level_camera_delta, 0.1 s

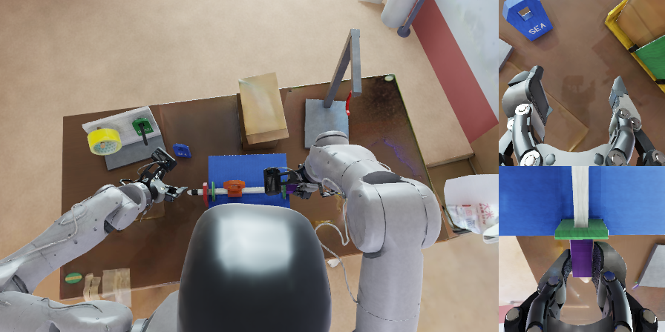R 145 1051 332, -23 97 -1, -5 0 100, 24. L -214 1126 376, 44 73 52, 78 -3 -63, 71. Camera 1224, 1 93 35, 100 -1 0

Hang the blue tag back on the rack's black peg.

R500500500500500500476 L503499520502484499501
